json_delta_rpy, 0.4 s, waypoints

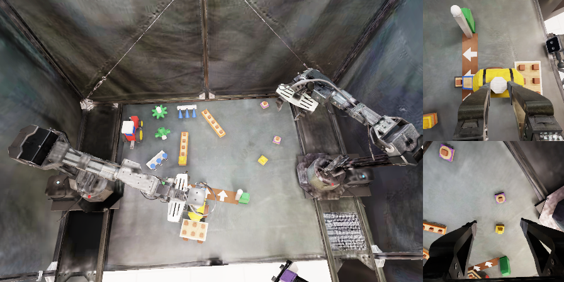R 213 -315 196, 0 1 -100, -63 -77 -1, 64. L -118 63 164, -13 -51 -85, -98 21 2, 24. Camera -276 10 1033, 42 -2 -91, -5 -100 0

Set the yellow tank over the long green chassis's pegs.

{"right": {"position": {"x": 0.2, "y": 0.2, "z": 0.3}, "grip": 1.00}, "left": {"position": {"x": 4.2, "y": -1.9, "z": -8.7}, "rotation": {"roll": 0.8, "pitch": -0.3, "yaw": 0.3}, "grip": 0.00}}
